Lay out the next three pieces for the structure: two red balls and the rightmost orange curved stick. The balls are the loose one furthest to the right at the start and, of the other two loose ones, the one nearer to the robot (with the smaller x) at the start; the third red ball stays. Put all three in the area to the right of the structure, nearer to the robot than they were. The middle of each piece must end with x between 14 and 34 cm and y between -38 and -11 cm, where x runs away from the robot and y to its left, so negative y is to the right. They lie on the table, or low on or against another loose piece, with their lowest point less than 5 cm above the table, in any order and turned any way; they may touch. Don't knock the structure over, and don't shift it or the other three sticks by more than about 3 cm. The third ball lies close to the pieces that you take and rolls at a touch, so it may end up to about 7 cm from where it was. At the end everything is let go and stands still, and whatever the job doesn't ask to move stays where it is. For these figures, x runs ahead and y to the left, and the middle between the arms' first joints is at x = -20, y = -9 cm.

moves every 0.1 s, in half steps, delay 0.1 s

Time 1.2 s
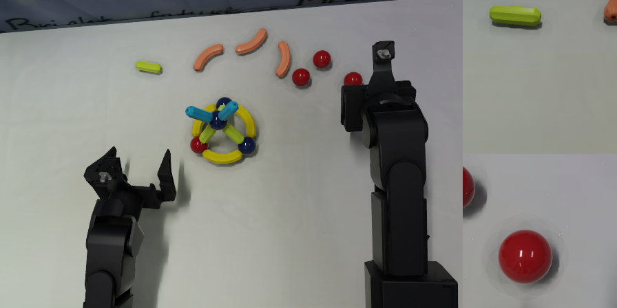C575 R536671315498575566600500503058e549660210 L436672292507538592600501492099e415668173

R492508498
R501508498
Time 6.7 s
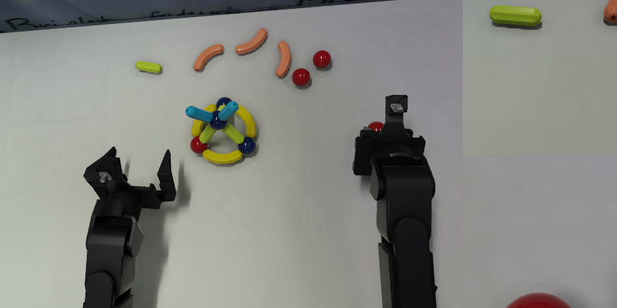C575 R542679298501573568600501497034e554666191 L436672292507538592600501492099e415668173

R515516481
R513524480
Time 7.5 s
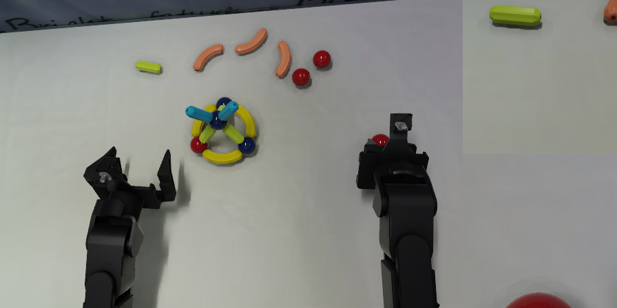C575 R543683294503571570600500496034e554667185 L436672292507538592600501492099e415668173

R510520485
R509516487
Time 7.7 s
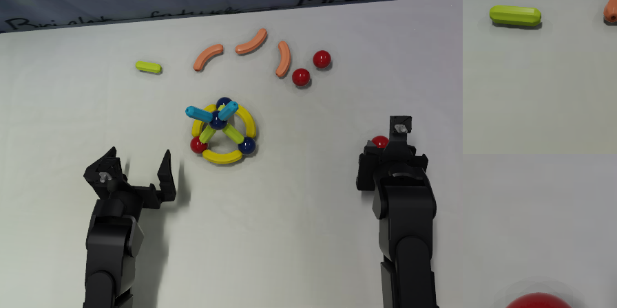C575 R543683293503571570600500496034e554667184 L436672292507538592600501492099e415668173

R509512491
R509512491
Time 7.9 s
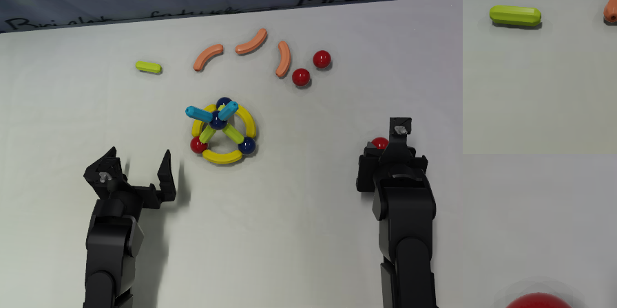C575 R543684293503571570600500496034e554667184 L436672292507538592600501492099e415668173

R509512491
R509510491
R506510492
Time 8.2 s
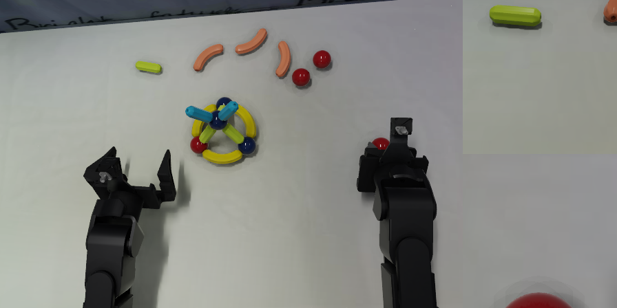C575 R544684293503571570600500495034e554667184 L436672292507538592600501492099e415668173

R505506496
R504502497
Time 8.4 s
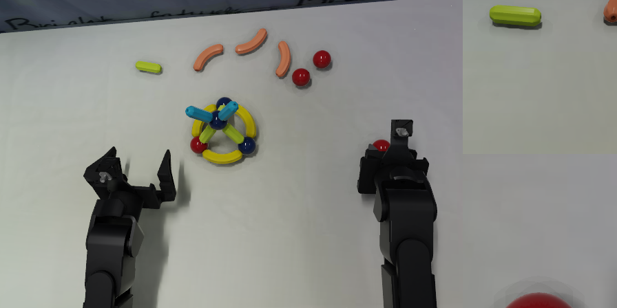C575 R544685292503572569600500495034e554667183 L436672292507538592600501492099e415668173

hold
hold
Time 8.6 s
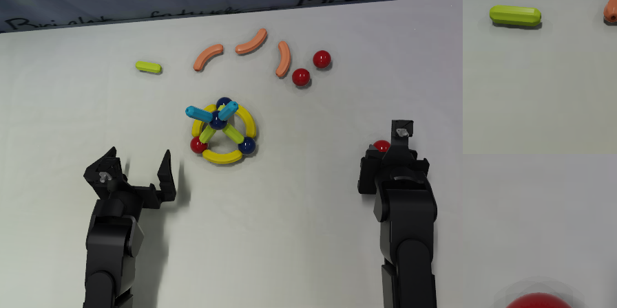C575 R544685292503572569600500495034e554667183 L436672292507538592600501492099e415668173

R500500500502500501524
R500500500502500501524
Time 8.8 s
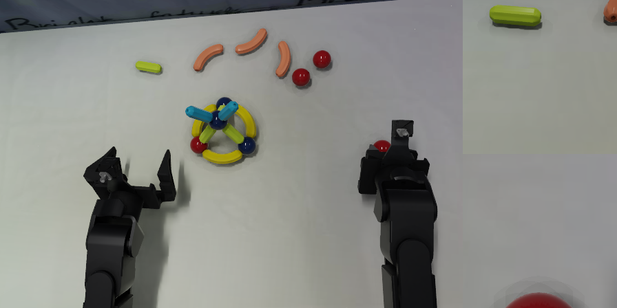C575 R545685292504572570600500495036e554667183 L436672292507538592600501492099e415668173

R498500499500500500517
hold
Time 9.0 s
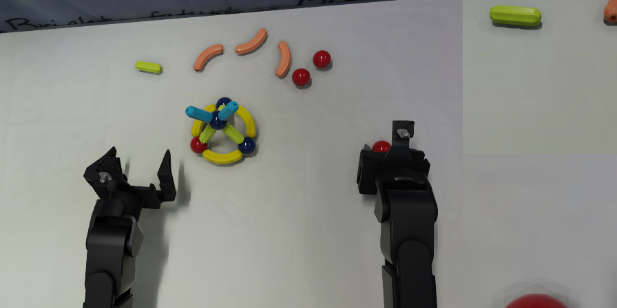C575 R545685292504572570600500494054e554667183 L436672292507538592600501492099e415668173

hold
hold
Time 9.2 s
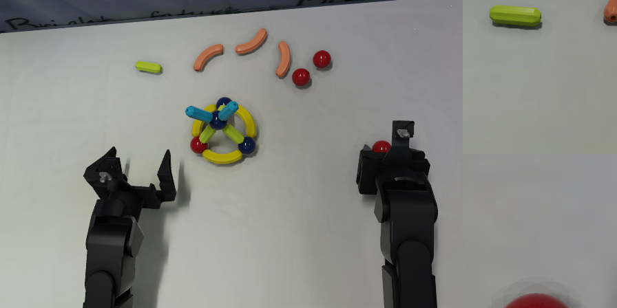C575 R545685292504572570600500494055e554667183 L436672292507538592600501492099e415668173

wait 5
R500474500
R500450500
R478422525504492500500
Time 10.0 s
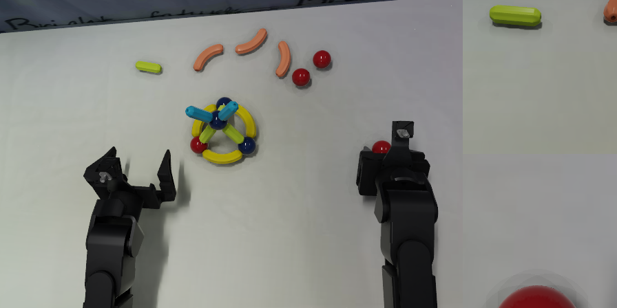C575 R544685291503573568600500495055e554667183 L436672292507538592600501492099e415668173

R457412543503484499500
R434428572504478500500
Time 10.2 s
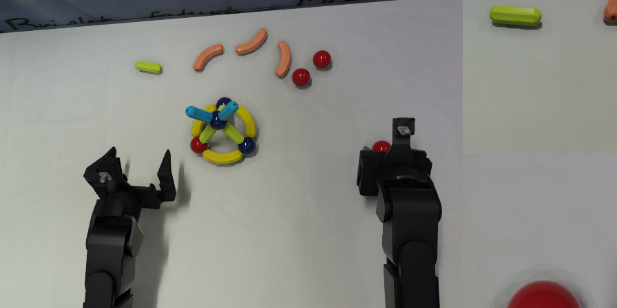C575 R543680292502575566600500497055e554667186 L436672292507538592600501492099e415668173

R413454581506474501500
R403492574496474503500
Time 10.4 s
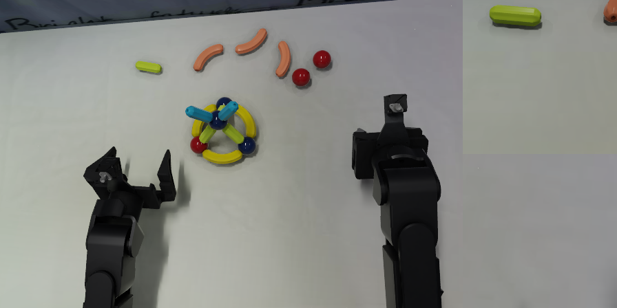C575 R538672299499573568600498504055e554665194 L436672292507538592600501492099e415668173

R398506571491474504500
R405502570494476503500
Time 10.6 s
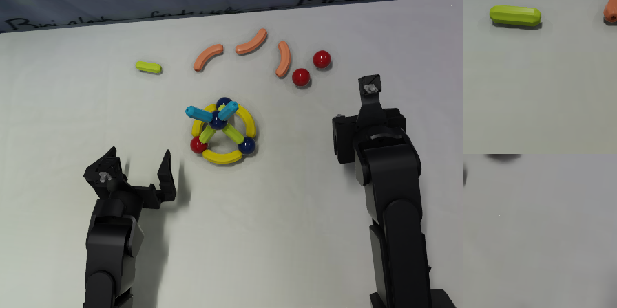C575 R530672305493575566599498513055e552663202 L436672292507538592600501492099e415668173

R414498566495478502500
R433502546494482503500
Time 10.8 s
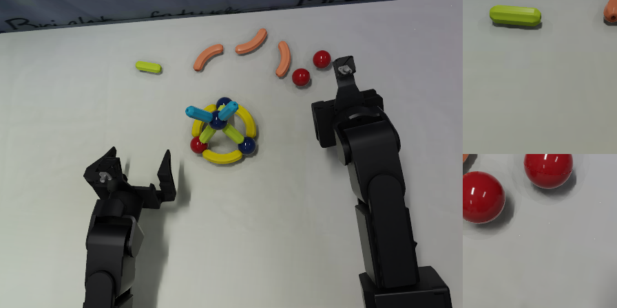C575 R522672312488575565598498521055e550660209 L436672292507538592600501492099e415668173

R449502534496488503500
R470502518496494503500
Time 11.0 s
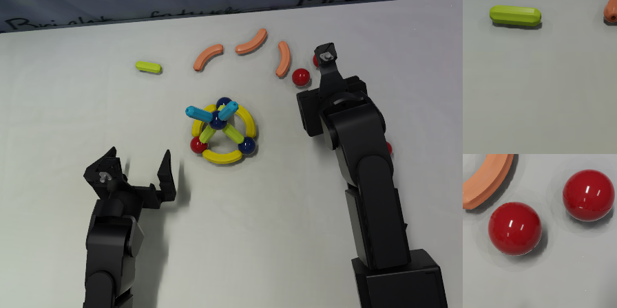C575 R517672316484576563597499526055e549658214 L436672292507538592600501492099e415668173

R478498507e501490516
R484494505e503494511
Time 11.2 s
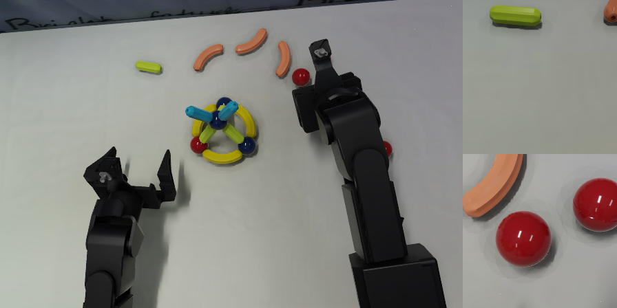C575 R515673317483577562596500527055e548657216 L436672292507538592600501492099e415668173

R490492506
R496492507
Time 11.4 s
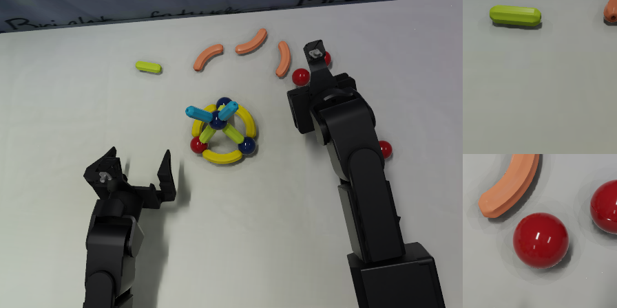C575 R513673317482577561596500528055e548657216 L436672292507538592600501492099e415668173

R496492507
R497494505
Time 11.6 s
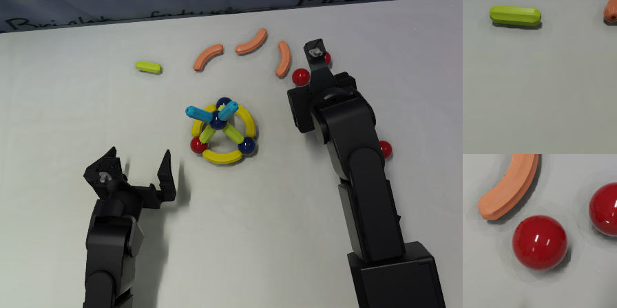C575 R513672318482577562596500528055e548657217 L436672292507538592600501492099e415668173

R496498503
hold
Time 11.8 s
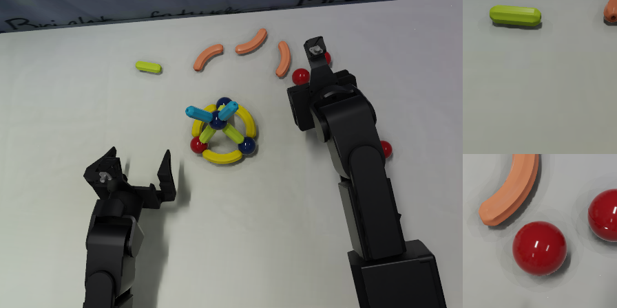C575 R513672318481576562596500528055e548656217 L436672292507538592600501492099e415668173

hold
hold
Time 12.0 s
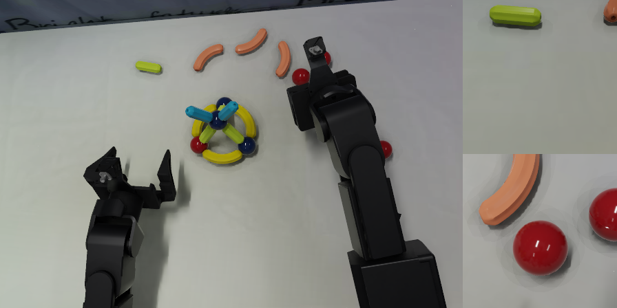C575 R513672318481577561596500529055e548656217 L436672292507538592600501492099e415668173

hold
R496520521500492500500
R493538535500486500500
R504548536497490496500
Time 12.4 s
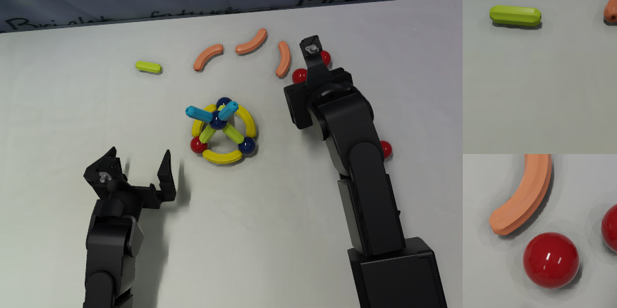C575 R511673321478575562594501533055e548655219 L436672292507538592600501492099e415668173

R512538520496496495500
R510536512
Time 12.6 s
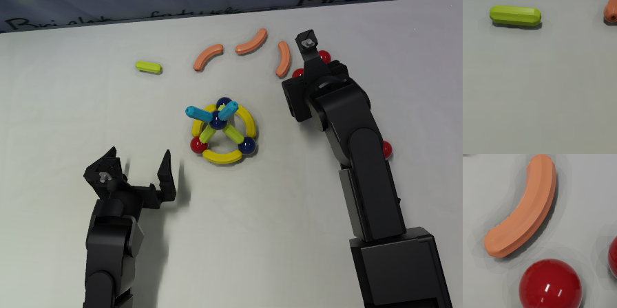C575 R510677324476576561593500536055e549653222 L436672292507538592600501492099e415668173

R503528515
R502526514
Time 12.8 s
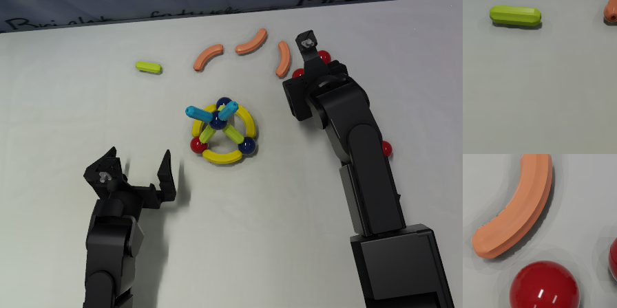C575 R511680326476576560593500536055e549652223 L436672292507538592600501492099e415668173

R496520512
R498518508e505490512
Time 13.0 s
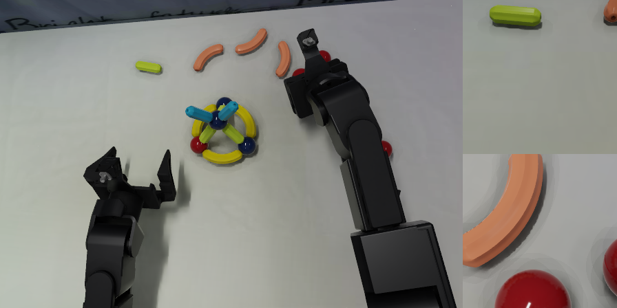C575 R511682327477576560593500536055e549651225 L436672292507538592600501492099e415668173

R495516509e505490512
R495512509
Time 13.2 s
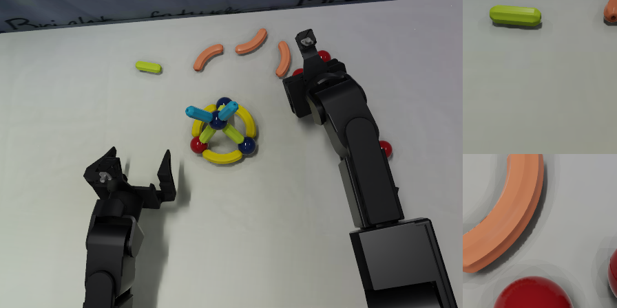C575 R510683328477577560593500536055e549650226 L436672292507538592600501492099e415668173

R501514507
R499514506
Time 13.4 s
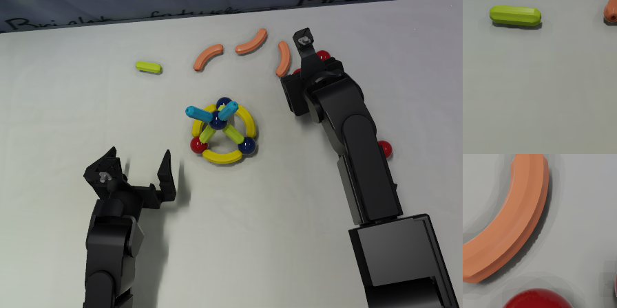C575 R510684329477577560593500536055e549649227 L436672292507538592600501492099e415668173

R501510503
hold
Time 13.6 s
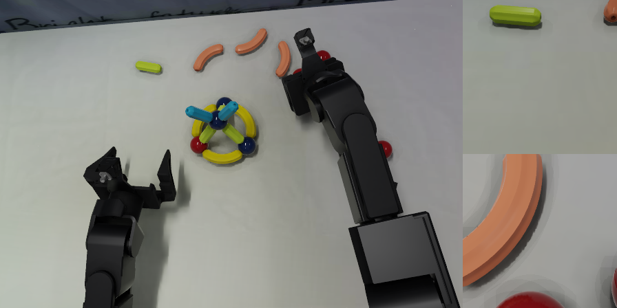C575 R511685329477577560593500536055e549649227 L436672292507538592600501492099e415668173

hold
hold
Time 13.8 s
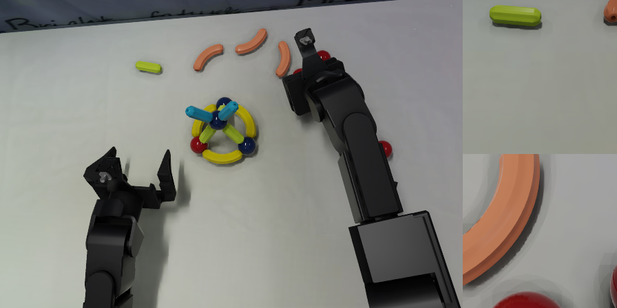C575 R511686330477577560593500536055e549648227 L436672292507538592600501492099e415668173

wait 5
R498500499500500500465
R496500498502500501465
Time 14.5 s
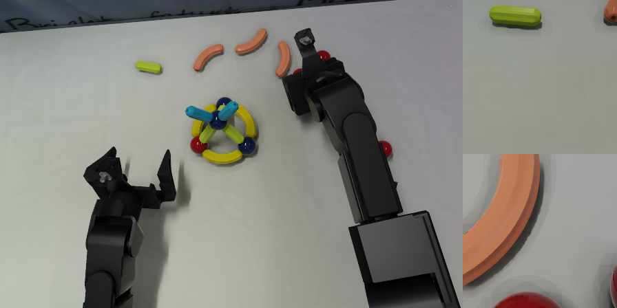C575 R511686330477577560593500536048e549648227 L436672292507538592600501492099e415668173

R498500499500500500479
R499502497500500500488
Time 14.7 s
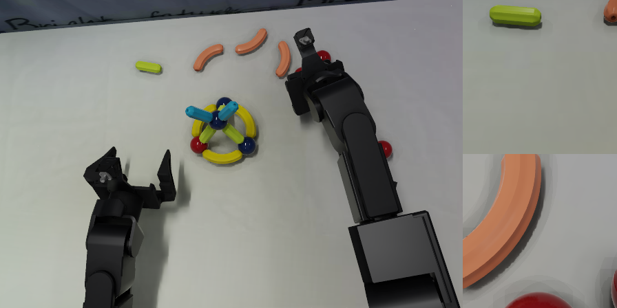C575 R511686330477577560593500536034e549648227 L436672292507538592600501492099e415668173

R498500499502500501488
R499500497500500500488
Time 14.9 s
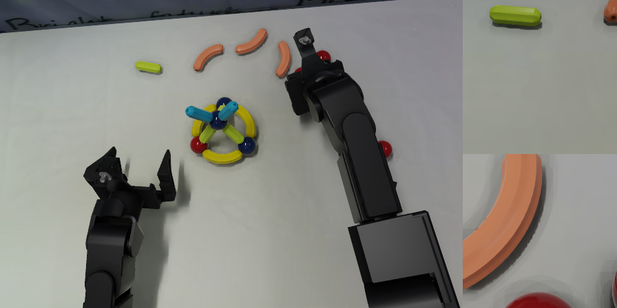C575 R510685330477577560593500536034e549648227 L436672292507538592600501492099e415668173

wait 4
R503474495
R506448489
R520448470505506503490
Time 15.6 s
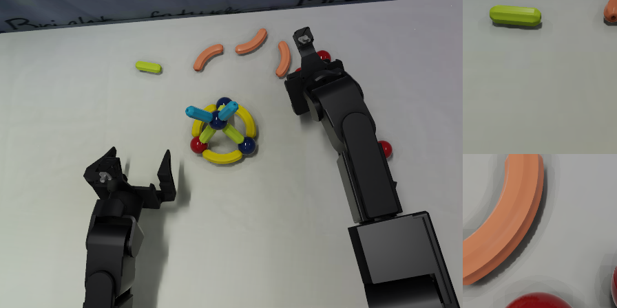C575 R510683329478577559593499536034e549649227 L436672292507538592600501492099e415668173

R533470445507514504490
R546492429505516503490
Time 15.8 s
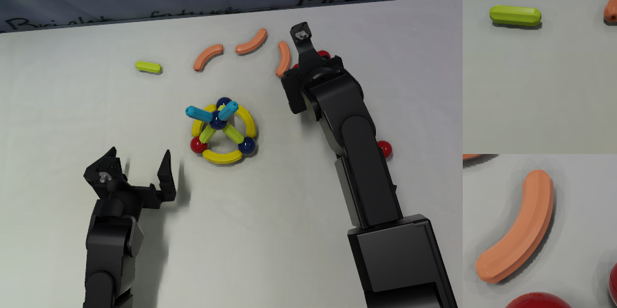C575 R509677326478576562594499535034e549651224 L436672292507538592600501492099e415668173

R553500428504516502490
R553490437506516501490
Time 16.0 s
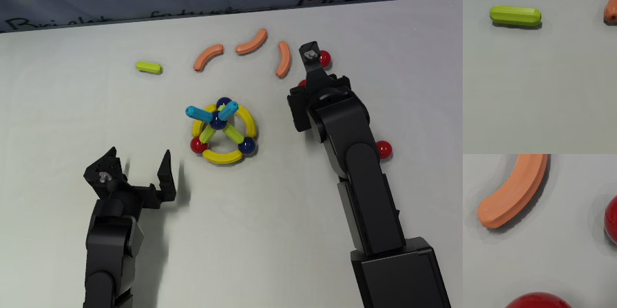C575 R513678318480576562596500530034e550656216 L436672292507538592600501492099e415668173

R550488438507516499490
R535496458504510500490
